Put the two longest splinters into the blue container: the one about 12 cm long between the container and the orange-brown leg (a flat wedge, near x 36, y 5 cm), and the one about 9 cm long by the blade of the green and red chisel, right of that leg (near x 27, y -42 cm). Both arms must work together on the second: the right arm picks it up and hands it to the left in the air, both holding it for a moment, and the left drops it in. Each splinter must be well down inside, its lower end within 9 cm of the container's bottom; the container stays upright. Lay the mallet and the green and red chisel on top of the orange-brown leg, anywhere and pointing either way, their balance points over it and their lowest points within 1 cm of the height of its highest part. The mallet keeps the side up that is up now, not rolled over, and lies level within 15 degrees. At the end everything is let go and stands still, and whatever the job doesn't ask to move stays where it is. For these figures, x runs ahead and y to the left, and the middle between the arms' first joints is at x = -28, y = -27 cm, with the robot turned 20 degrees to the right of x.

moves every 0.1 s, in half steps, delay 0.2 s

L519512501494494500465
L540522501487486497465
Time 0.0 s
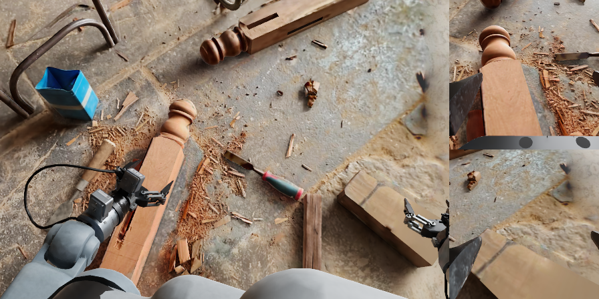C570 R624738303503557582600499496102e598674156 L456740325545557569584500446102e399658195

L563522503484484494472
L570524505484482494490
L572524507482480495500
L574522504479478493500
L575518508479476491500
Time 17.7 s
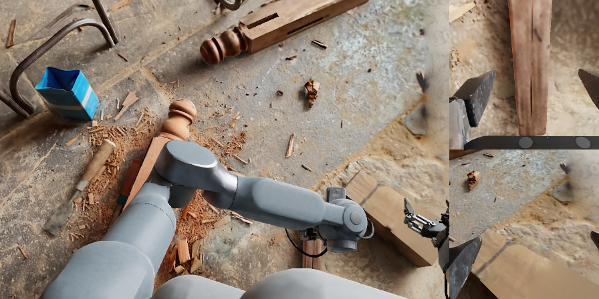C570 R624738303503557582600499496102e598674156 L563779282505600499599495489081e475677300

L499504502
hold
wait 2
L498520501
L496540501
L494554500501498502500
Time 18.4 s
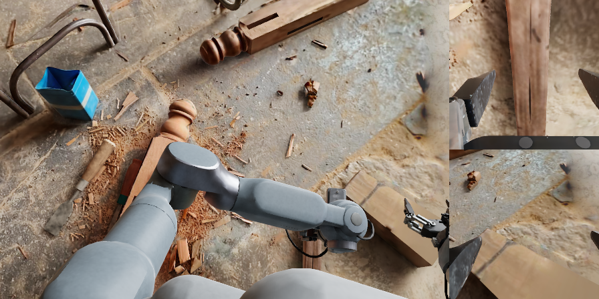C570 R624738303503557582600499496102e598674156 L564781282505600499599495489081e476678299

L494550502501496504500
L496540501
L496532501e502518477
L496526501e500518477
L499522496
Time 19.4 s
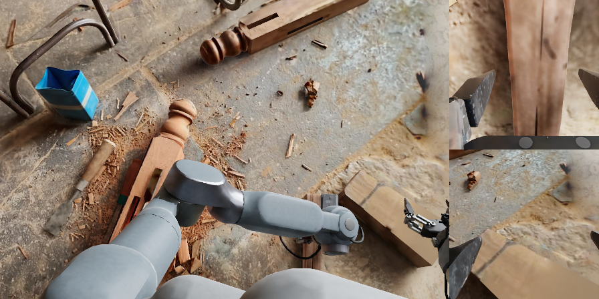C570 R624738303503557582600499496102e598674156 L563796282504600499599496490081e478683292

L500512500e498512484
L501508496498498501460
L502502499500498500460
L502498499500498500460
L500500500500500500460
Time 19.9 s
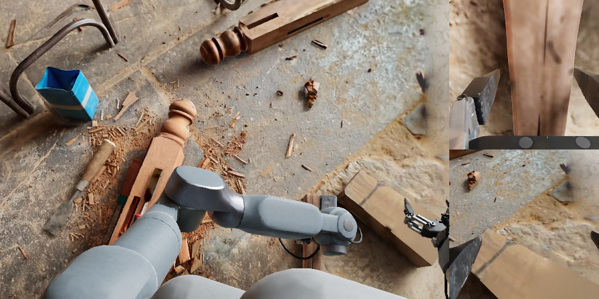C570 R624738303503557582600499496102e598674156 L562798282504600499599496491053e478684290

L500500500500500500460
L502500499500500500460
L500500500500500500460
hold
hold
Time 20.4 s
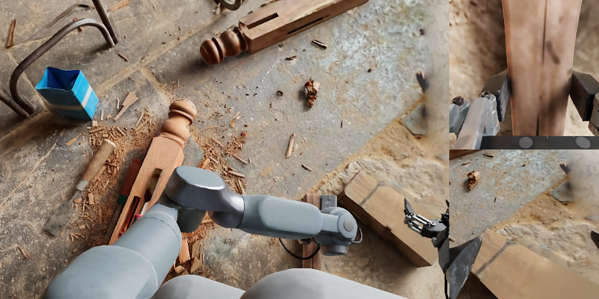C570 R624738303503557582600499496102e598674156 L562798282503600500600497491050e477684291

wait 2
L495478504
L490458507
L476450519499504498490
L466454528499508496490
L450464535501510498490
L448466535501512498490e437486526
L451466532499514498490e438484522
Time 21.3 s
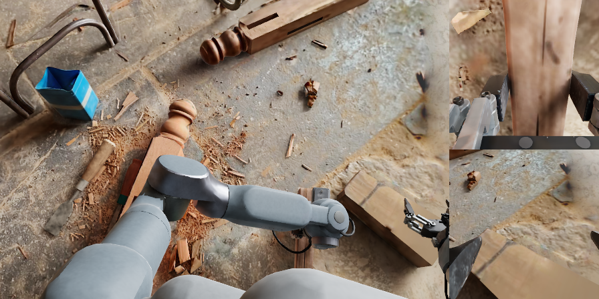C570 R624738303503557582600499496102e598674156 L553790287503600499599497487050e468681296

L451468532499512498490
L451468534501512498490
L450468535501514498490
L450468535499516498490
L450470537499516498490
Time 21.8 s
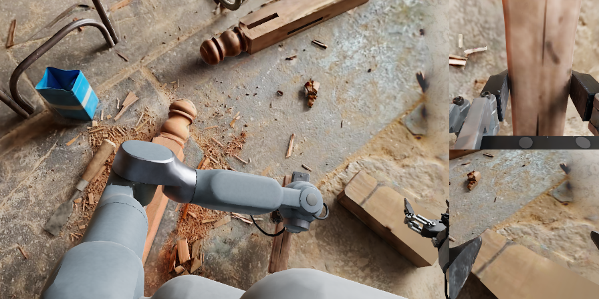C570 R624738303503557582600499496102e598674156 L538784295503600499597497476050e452676302

L450470537501516498490
L448470535502516499490
L447468534502518499490
L448468535501520498490
L446468538501520498490
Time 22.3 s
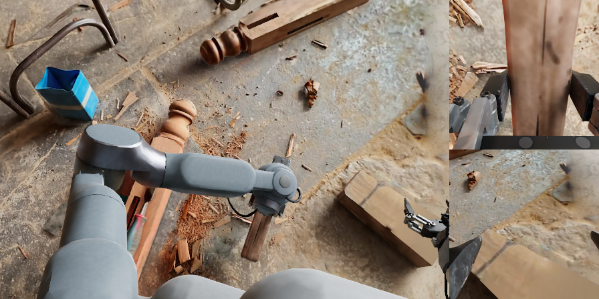C570 R624738303503557582600499496102e598674156 L524778304502600498592497462050e439668307

L446470538500518500490
L450470535500518500490
L448470537501520498490
L446468538501520498490
L444468537502520499490e461436515
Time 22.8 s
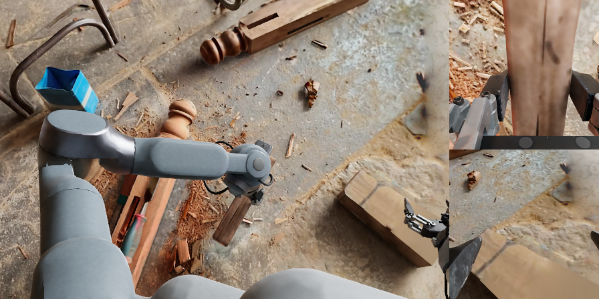C570 R624738303503557582600499496102e598674156 L509772312503600497584496446050e426657309

L448468537502518499490e468432517
L444468538502520499490
L443470541502518499490
L444472537500516500490e486408525
L444470538500516500490e498398530
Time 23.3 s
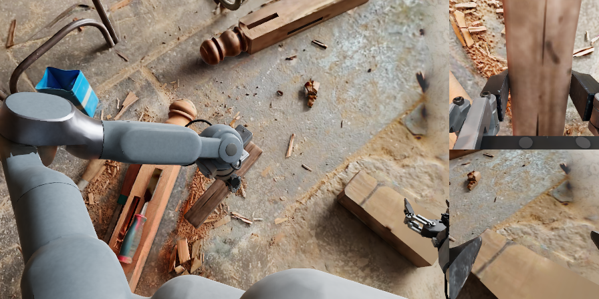C570 R624738303503557582600499496102e598674156 L495766321503600497574496433050e417642311

L438468546502516501490
L436470545502516501490
L439472540502514501490
L437474543502512501490
L437476543502512501490e491438498
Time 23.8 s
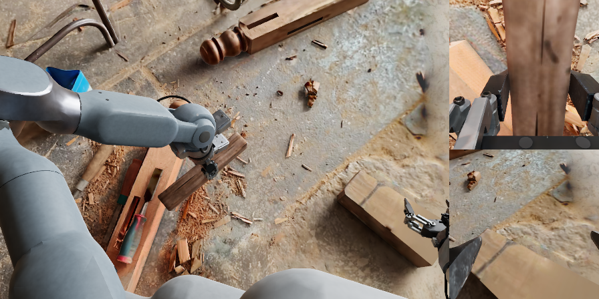C570 R624738303503557582600499496102e598674156 L481759329503600496563495423050e414623314

L438478545502510501490e490446494
L436478547502510501490
L436484547502510499490
L436490545500508500490
L438504545e509470504
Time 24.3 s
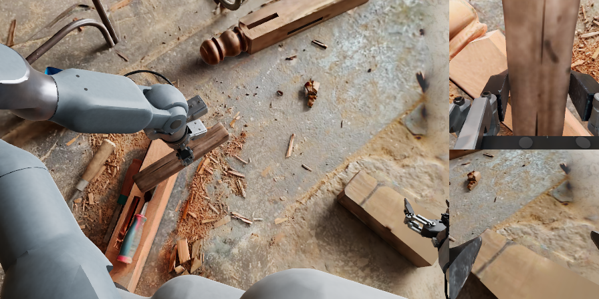C570 R624738303503557582600499496102e598674156 L466755338502600496553496416050e412612314

L440516546e520474513
L448534537
L461544530
L479536514
L488532510e535504521
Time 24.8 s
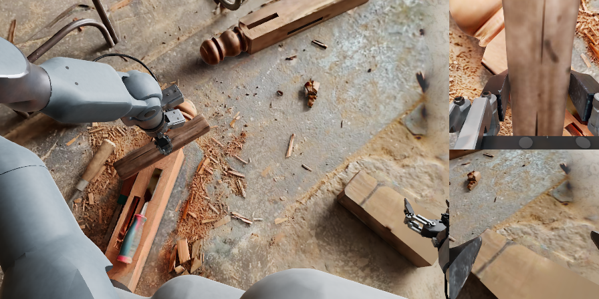C570 R624738303503557582600499496102e598674156 L453761346502600496552496415050e414610315

L496530509e539502522
L494526508
L492520508
L497516505
L502514506e522502512
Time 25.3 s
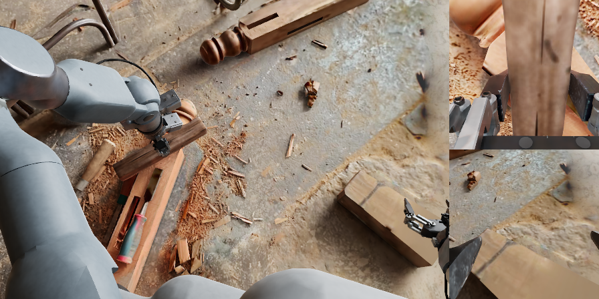C570 R624738303503557582600499496102e598674156 L451769347502600496552496415050e420613318

L502514506e527500513
L498510507
L496508507
L499510504
L501510504
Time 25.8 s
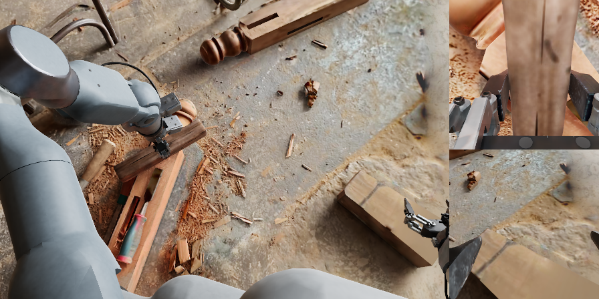C570 R624738303503557582600499496102e598674156 L452771347502600496553496415049e423614320

L500500500
L500500500
L501494502
L501490502
L501492502
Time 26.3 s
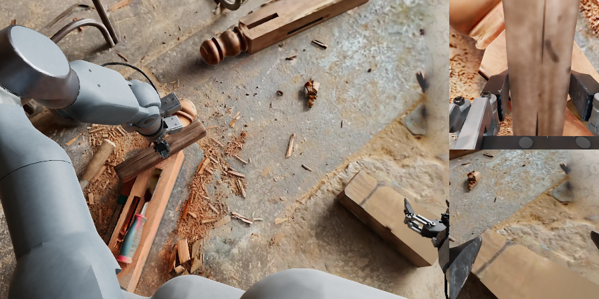C570 R624738303503557582600499496102e598674156 L452771346502600496552496415050e423614320

L501496504
L501498504
L501496504
R482512511500500500460 L501498504500500500520
R467522524500500500460 L501498502500500500520
R450530535501500502460 L498480501500500500518
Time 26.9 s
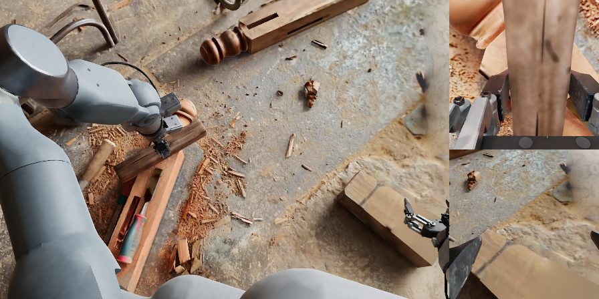C570 R624739303504557582600499496095e597676157 L452771347502600496553496415050e423612320

R448532537500500500460 L498462501500500500507e499464498
R444534538496500501471 L493444506e496450495
R444534538494500502482 L489436511
R464518527499500502494 L493458510
R465520524495502504500 L483476519500498500473
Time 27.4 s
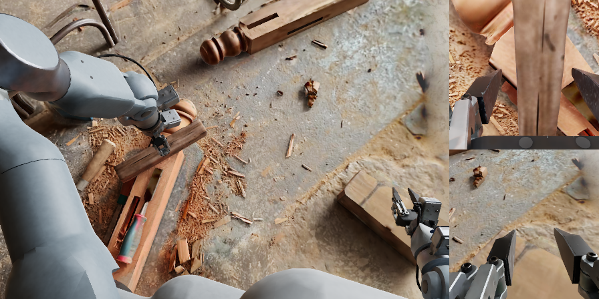C570 R611747312504559581600499496035e594682164 L451760349502600496552496415069e422606319

R461528530488504501500 L472480527499496498473e501482498
R441530541487502504500e492532554 L457484547508490498480e492486494
R443528543487502504500e495530557 L454492552512486497494
R445532542484504502500 L454502544511484495500
R443532543483504505500 L454508544513482494500
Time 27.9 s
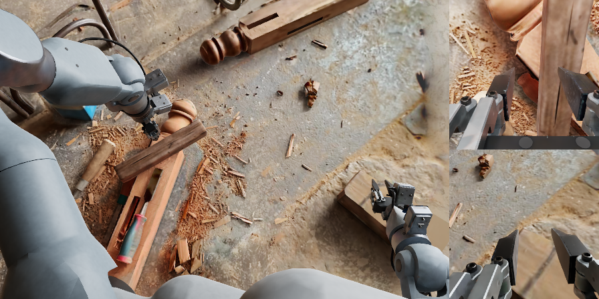C570 R601754319505566575600501493034e591689175 L445756357505600501557498418043e419602317

R443530543481504505500e505524576 L454516542513480494500
R449530541480504503500e572496588 L455520540513480494500
R447530542482502503500 L455524540517478493500
R449534539482500501500 L456526537516476491500
R445534540484502500500e536494598 L455530533516476491500
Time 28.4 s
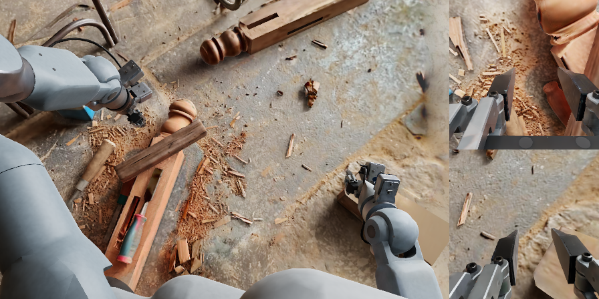C570 R587762328505578562599504488034e594693193 L435758368509598515571504429042e412606313

R451534541485502498500 L456532537519476493500
R449534541488500501500 L457536531518474491500
R446536538488502503500e487502580 L458538528516474491500
R455536538492502500500e487500572 L456540527517476493500
R451534541 L458542528517476493500e488554487
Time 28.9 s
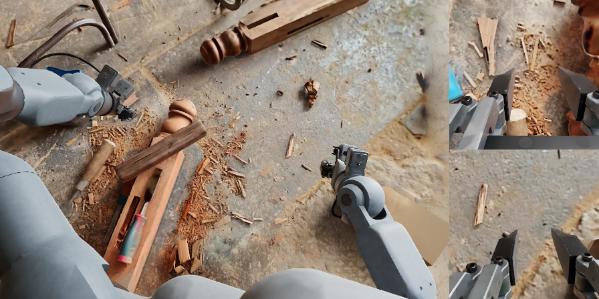C570 R574771337504586551599505484034e598693214 L425766377513594533585507448042e406616309

R450538537 L456546523514478492500e492558488
R451542534e479496560 L459546524514478492500
R451542534e485490564 L461546523513480494500
R462538534 L466546520512484497500
R472526520 L476532511508492498500
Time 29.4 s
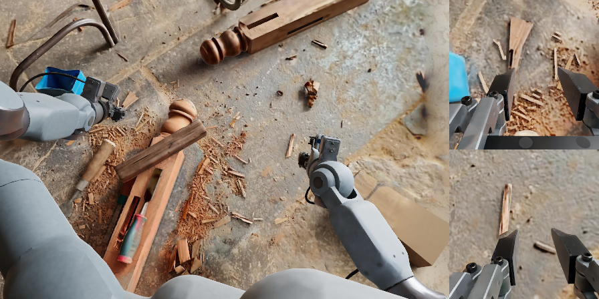C570 R561780347504586550599505484034e593693228 L416776385511587548594506467042e405628308

R480524516 L479532508506494498500
R482524518e500484544 L481532514507490496500
R476522517e503482547 L482534509506492498500
R492516515 L483528505504494499500
R494514508 L489524505
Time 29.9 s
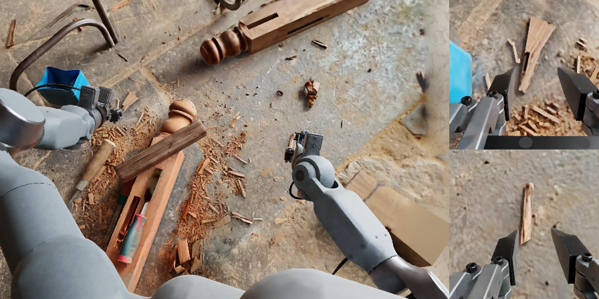C570 R554786352503586550599505484034e589692238 L411783388509583555597505475042e409638308

R491512507 L491520505502498499500
R493508506e506488521 L493514504
R497508505e511486524 L494514502
R504506505 L496516501e502520491
R504508501 L498514501e500518492
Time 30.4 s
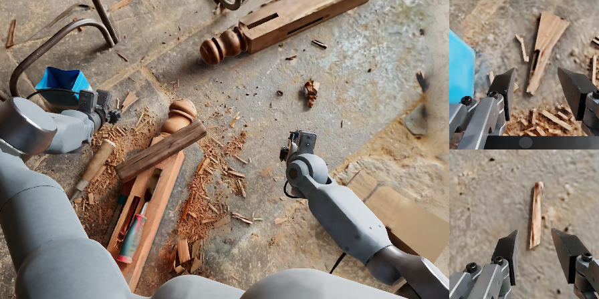C570 R552789353503586550599505485034e589690242 L409787389509582556597505478042e411644307

R500504500 L498512499
L498512501
Re508490512 L501510498
Re508490512 L499504498
R505498503
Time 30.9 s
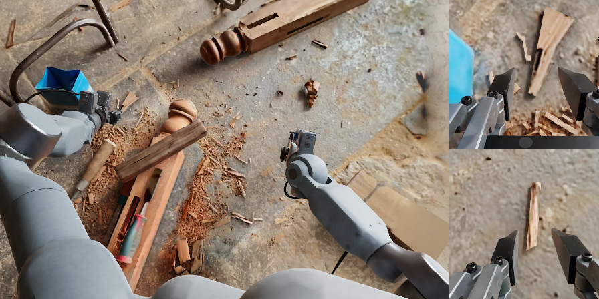C570 R552790353503587550599505484034e590689244 L408790390509582556597505477042e411647306

hold
hold
hold
hold
hold
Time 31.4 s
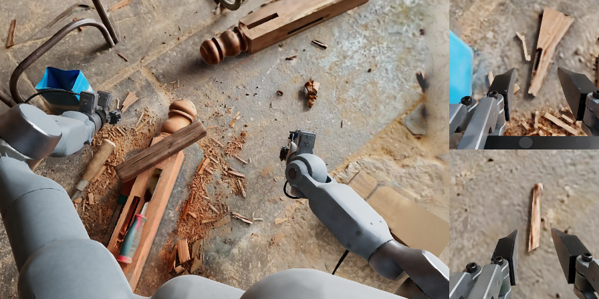C570 R552790353504586550599504485034e590688245 L408790390509582556597505477042e411647306

hold
R501506502 L502508499
R501512502500502500500 L502514499
R498512501 L504514499
R494510500500502500500 L502512501502502499500
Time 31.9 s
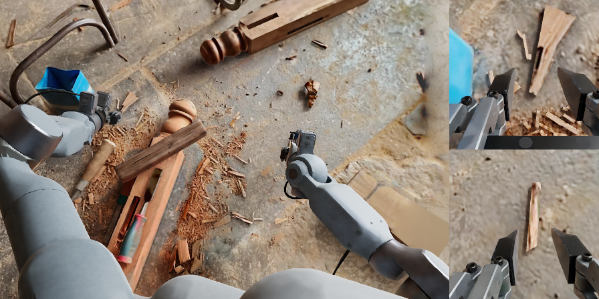C570 R553791353505586550599504484034e590688246 L408791390509582556597505477042e412648306

R496514499500504500500 L502512501
R495514497e495496512 L501512502
R497514497e497494511 L502512501500502500500
R502512501499502498500 L503512503
R501510502 L502512501
